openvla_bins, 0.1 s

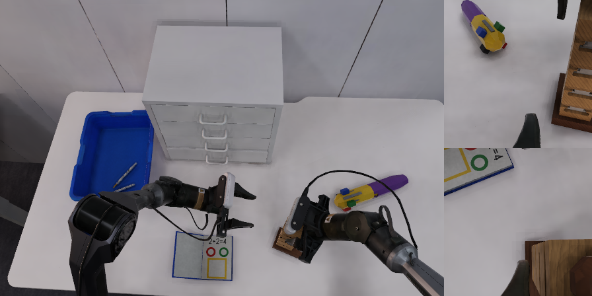R 185 202 838, -42 23 87, 40 -82 41, 69. L 73 167 883, 92 26 28, -11 88 -45, 70. Camera 1014, -4 -46 -89

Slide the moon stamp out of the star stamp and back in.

128 128 128 128 128 128 181 128 128 128 128 128 128 180
